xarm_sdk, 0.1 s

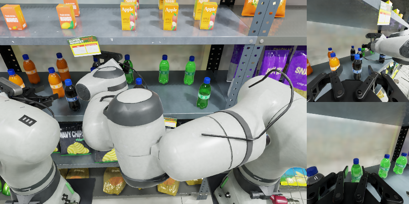R 612 111 155, 92 -34 -17, -35 -94 0, 50. L 383 382 156, 79 -59 -17, -60 -80 1, 88. Camera -328 13 690, 76 -5 -64, -5 -100 2
right.set_servo_cartesian([612.1, 110.9, 155.0, 179.9, -80.0, -20.1])
right.set_gripper_position(482)
left.set_servo_cartesian([383.2, 381.8, 156.0, 178.1, -79.9, -34.8])
left.set_gripper_position(847)

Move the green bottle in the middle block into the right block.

right.set_servo_cartesian([617.4, 109.0, 155.1, 180.0, -80.0, -20.2])
right.set_gripper_position(486)
left.set_servo_cartesian([383.3, 381.9, 155.8, 178.1, -79.9, -34.9])
left.set_gripper_position(850)
